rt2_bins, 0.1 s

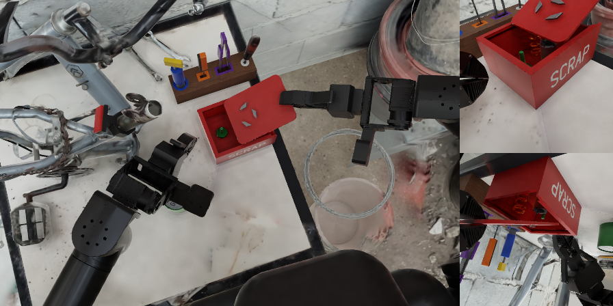R 444 -172 120, 48 81 -35, 0 40 92, 4. L 443 50 49, 47 -52 -71, -47 53 -70, 0. Camera 160 53 1041, 22 -8 -97, -33 -94 0

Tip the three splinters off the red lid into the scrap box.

0 128 131 134 116 127 128 255 128 128 128 128 128 128 255
